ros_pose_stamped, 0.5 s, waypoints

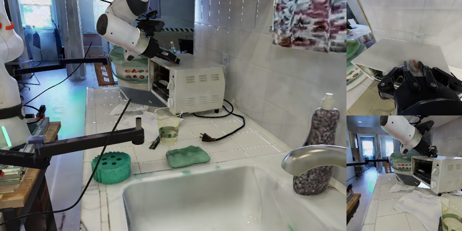R 636 99 216, 81 38 -44, 42 -91 -2, 45. Camera 366 -1060 429, 21 91 -36, 97 -22 0
pose: {position: {x: 0.6360, y: 0.0994, z: 0.2158}, orientation: {x: -0.831, y: -0.176, z: -0.513, w: 0.119}}
gripper: {position: 0.0449}

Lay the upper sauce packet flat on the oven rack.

pose: {position: {x: 0.6457, y: 0.0985, z: 0.2091}, orientation: {x: -0.833, y: -0.181, z: -0.511, w: 0.113}}
gripper: {position: 0.0003}
